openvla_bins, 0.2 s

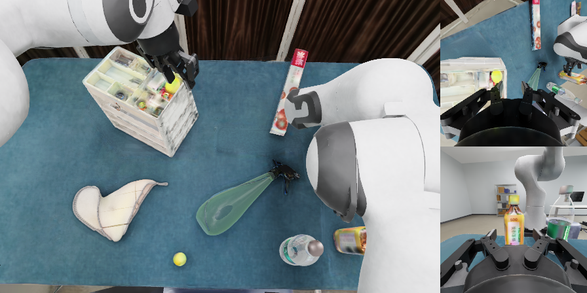R 333 156 730, 10 95 -31, -100 9 -4, 85. L -89 -146 656, 20 46 87, 85 35 -38, 45. Camera 855, 1 -36 -93

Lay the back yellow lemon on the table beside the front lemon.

128 128 128 128 128 128 255 128 128 138 128 128 128 136
